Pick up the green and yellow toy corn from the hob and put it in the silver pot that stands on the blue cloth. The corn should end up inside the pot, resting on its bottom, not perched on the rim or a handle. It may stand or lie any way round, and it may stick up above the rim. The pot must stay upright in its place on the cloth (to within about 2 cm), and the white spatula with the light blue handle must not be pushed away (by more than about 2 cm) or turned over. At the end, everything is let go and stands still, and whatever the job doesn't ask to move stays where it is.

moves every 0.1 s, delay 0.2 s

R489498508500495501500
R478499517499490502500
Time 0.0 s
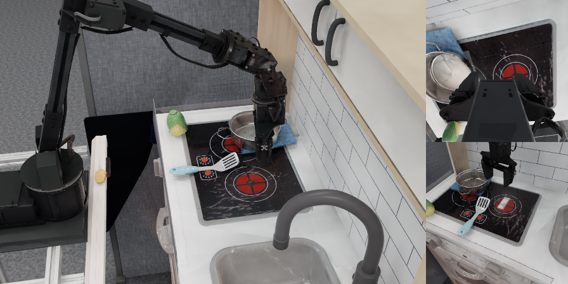C539 R524650431505600499501501600056

R472497522499489502500
R470495528500489501500
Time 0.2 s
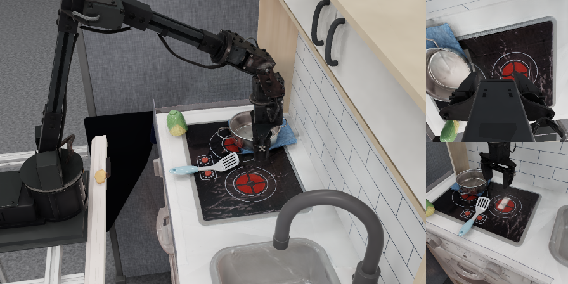C539 R520650431503600499498501600056

R470496527500489501500
R470496527500490500500
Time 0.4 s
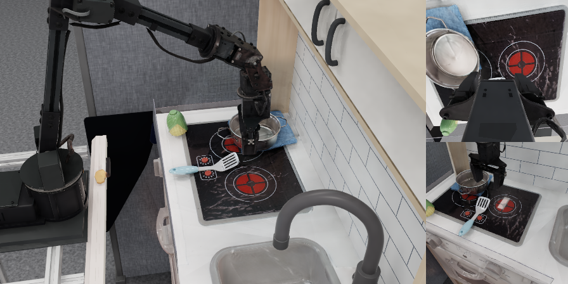C539 R514649436502600499490501600056

R469497528500490500500
R469498527500491501500
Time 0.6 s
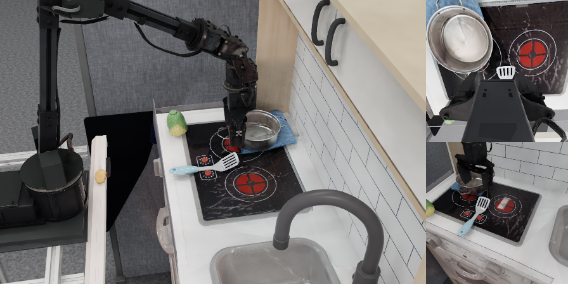C539 R508648440502600499484501599056

R469499527499491501500
R468500527499490501500
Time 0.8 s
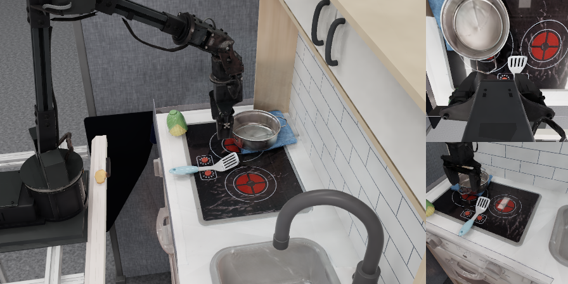C539 R504647444502600499479501598056

R470500525500490501500
R480500517500494501500
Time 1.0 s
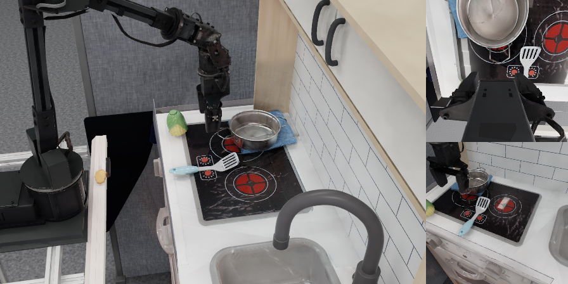C539 R496647449501600499473502596056

R484501515500495501500
R483503514499496501500
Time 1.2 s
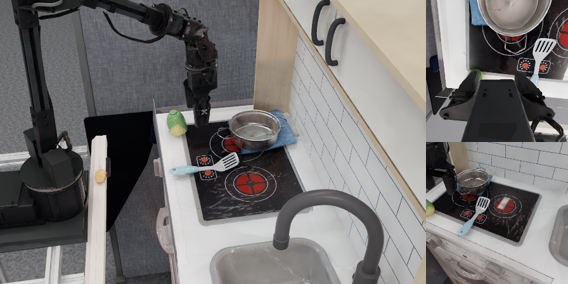C539 R493647452501600499468502595056

R483503513499496501500
R485502512500496501500
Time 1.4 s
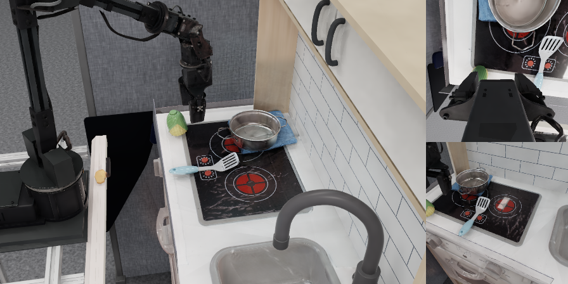C539 R490647455501600498466502594056

R489502510500497500500
R490502509500497500500
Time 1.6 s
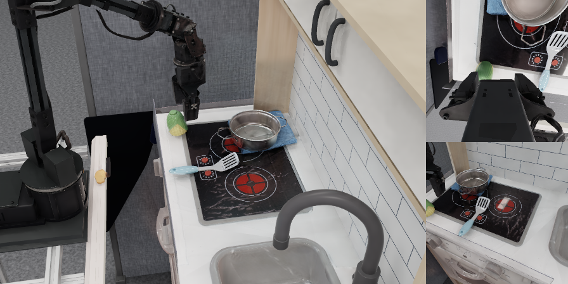C539 R487647456500600498463502593056

R491502508
R491502508500498501500
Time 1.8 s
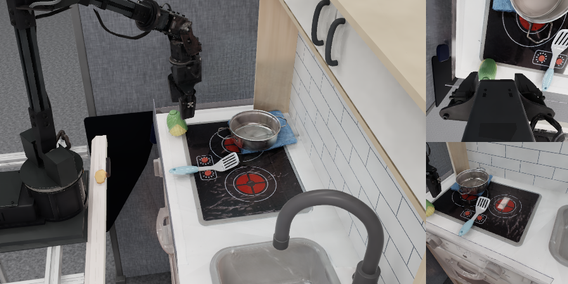C539 R486647457500600498462502592056

R491502508
R492502507499498500500
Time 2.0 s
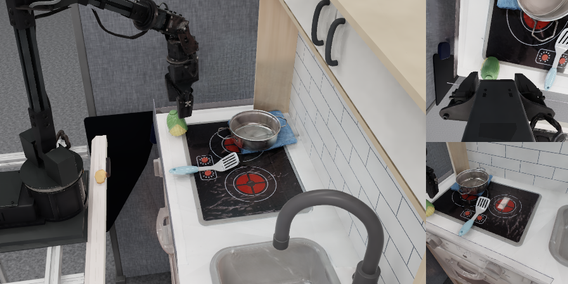C539 R485647458500600498460502592056

R494502505
R496502504
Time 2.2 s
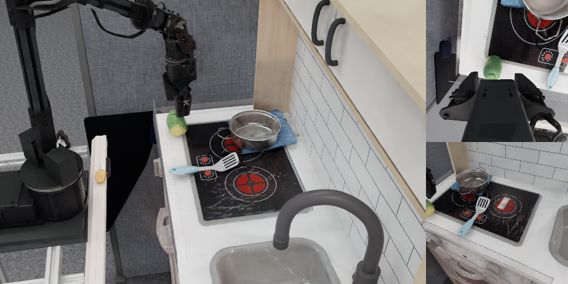C539 R483647459500600498460502591056

R498502503
R498501502
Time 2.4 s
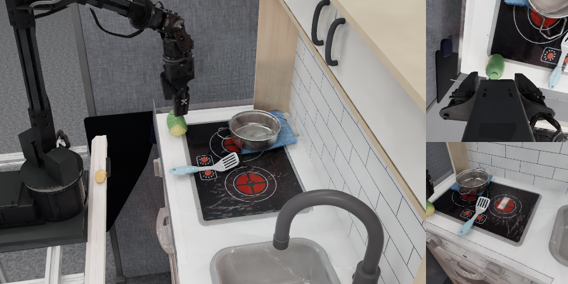C539 R483647460500600498459502591056

R498501502
R498502502
R499501502
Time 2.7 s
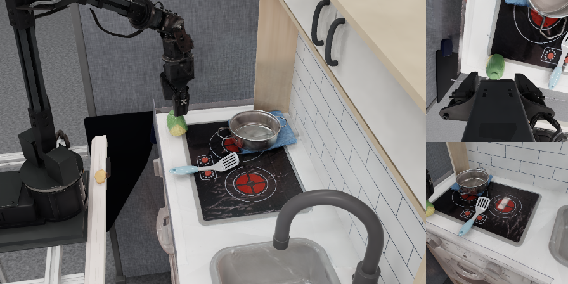C539 R483647460500600498459502591056

R499501502
hold
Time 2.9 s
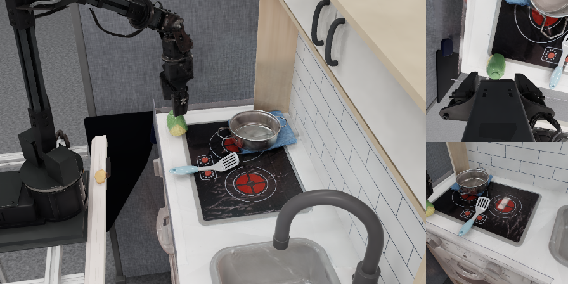C539 R482647460500600498459502591056

hold
hold
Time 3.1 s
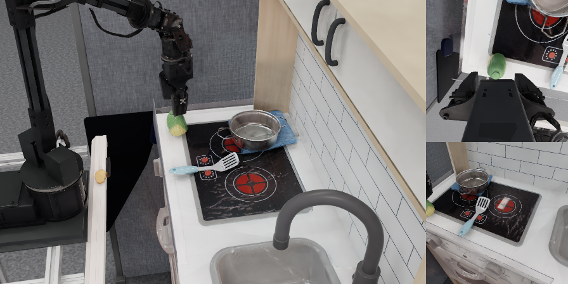C539 R482647460500600498459502591056

hold
R500509500
R500516500
R499518498
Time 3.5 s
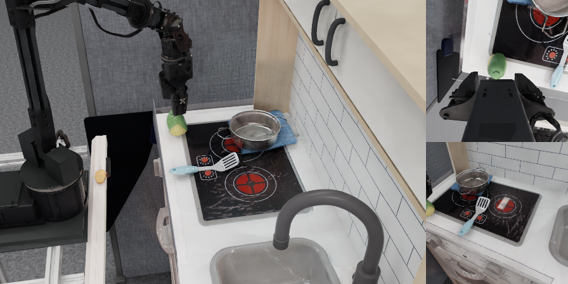C539 R483648461502600500459501591056

R499517498
R499514498
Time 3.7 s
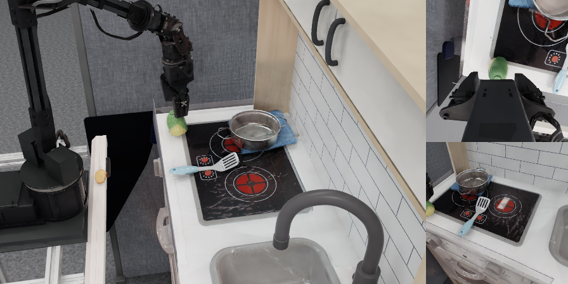C539 R483650461502600500459501591056

R499511499
R498510499
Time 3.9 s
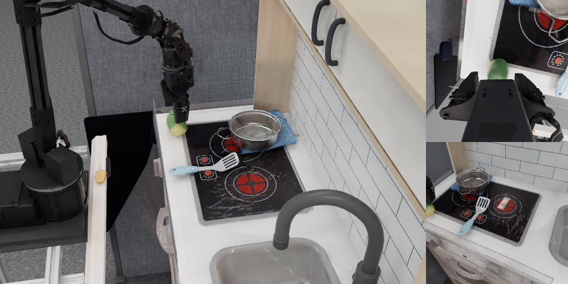C539 R483653461502600500459501591056

R499510499
R499510498
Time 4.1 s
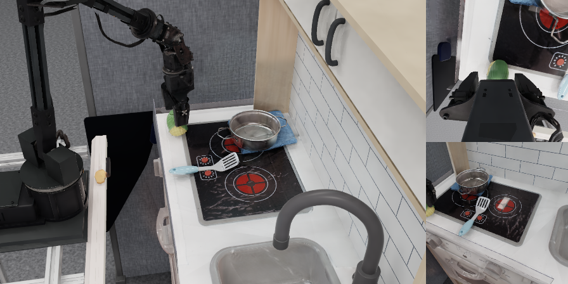C539 R483655461502600499459501591056

R498510498
R499507499
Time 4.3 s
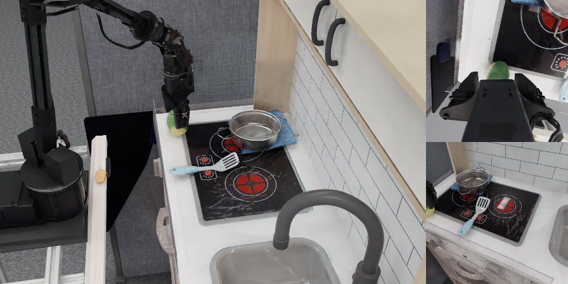C539 R483656461502600499459501591056

R499504498
R499502499
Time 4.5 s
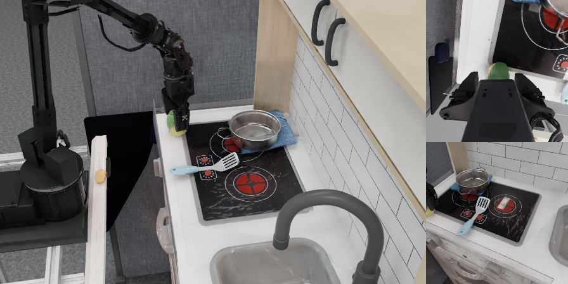C539 R483657461502600499459501591056

R499502499
R499502499
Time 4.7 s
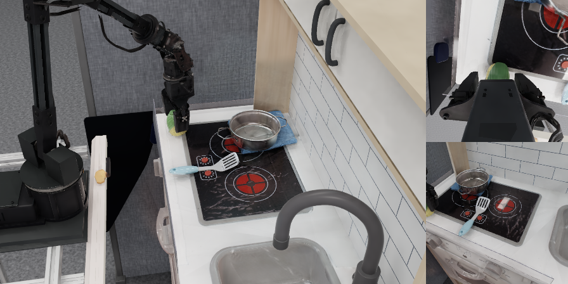C539 R483658461502600499459502591056

R499502499
hold
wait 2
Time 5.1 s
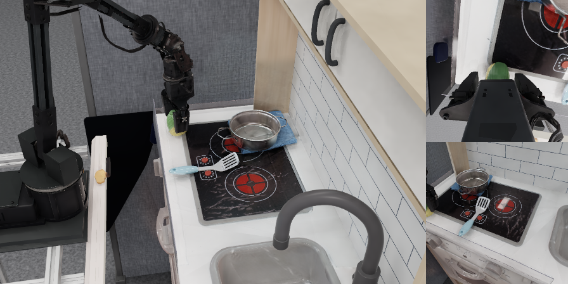C539 R483658461501600499459502591056

hold
R500500500500500500463
R500499500501500500463
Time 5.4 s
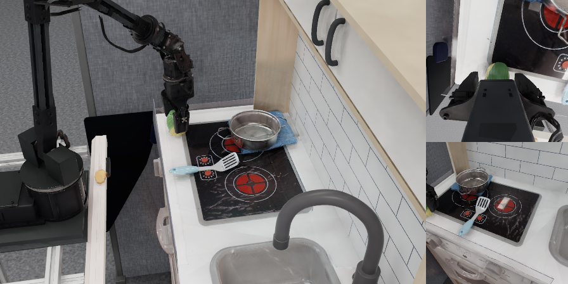C539 R483658460501600499459502591056

R500500500500500500477
R500500500500500500487
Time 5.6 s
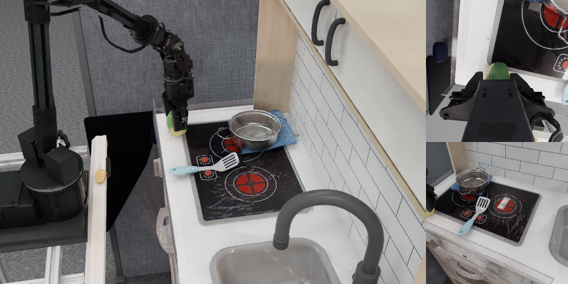C539 R483658461501600499459502591033

R500499500500500500487
R500500500500500501487
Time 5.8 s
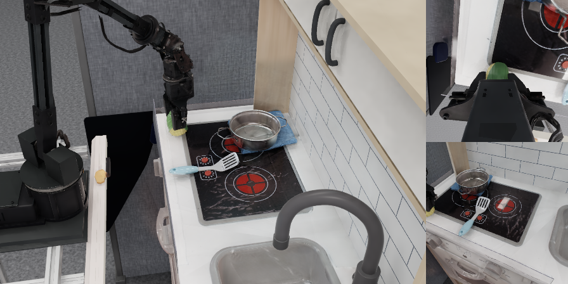C539 R483658461501600499459502591033

R501487500
R502474499
R509467498
R519460501503500498490
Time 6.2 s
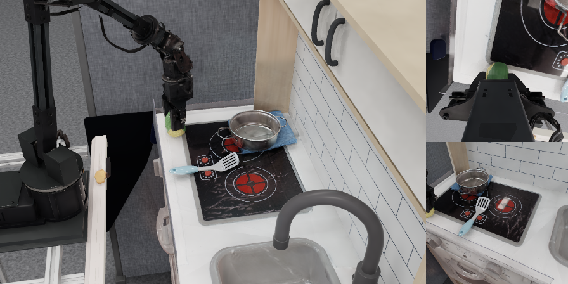C539 R481656459498600495458504591033

R515475500502502498490
R507490499
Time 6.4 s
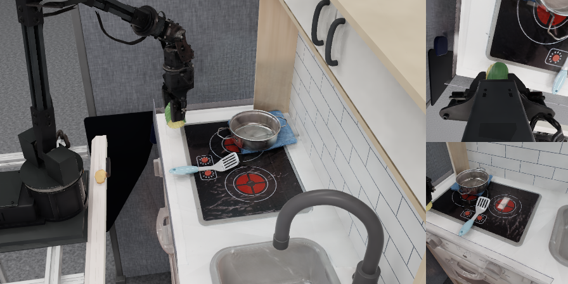C539 R484649459499600496457503590033

R502496499
R502497500
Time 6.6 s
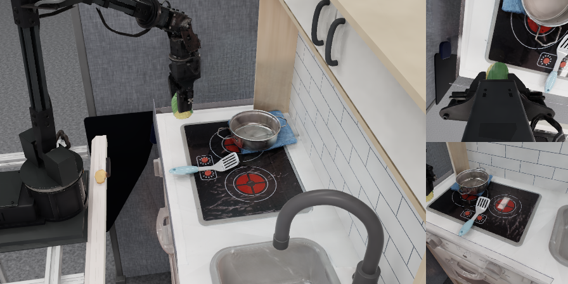C539 R486647459500600497458502591033

R502497500
R501497500
R501497500
R501497500
